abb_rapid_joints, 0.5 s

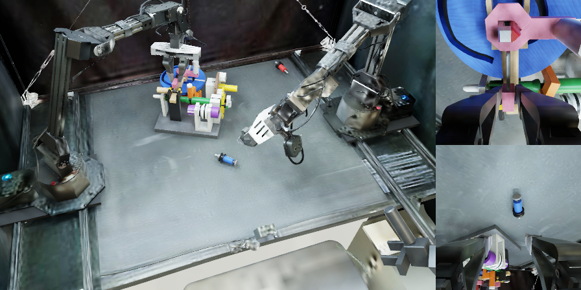R joints 23 7 19 -38 57 -81, -59 -50 120, 40 37 -84, -59 80 8, 44. L joints 34 27 -21 -5 93 -29, 226 89 141, -17 10 -98, -48 -88 0, 13. Camera -712 228 864, 64 -19 -74, -29 -96 0
T_ROB_R: MoveAbsJ [23.3,7.4,19.3,-37.9,57.0,-81.4], vmax, fine, tool0;
T_ROB_R: g_MoveTo 44.1;
T_ROB_L: MoveAbsJ [33.9,27.1,-20.7,-5.0,93.1,-28.8], vmax, fine, tool0;
T_ROB_L: g_MoveTo 13.4;

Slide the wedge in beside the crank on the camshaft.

T_ROB_R: MoveAbsJ [22.9,15.0,20.1,-43.9,48.6,-83.2], vmax, fine, tool0;
T_ROB_R: g_MoveTo 44.6;
T_ROB_L: MoveAbsJ [34.1,26.7,-20.7,-4.7,92.4,-28.8], vmax, fine, tool0;
T_ROB_L: g_MoveTo 0.0;
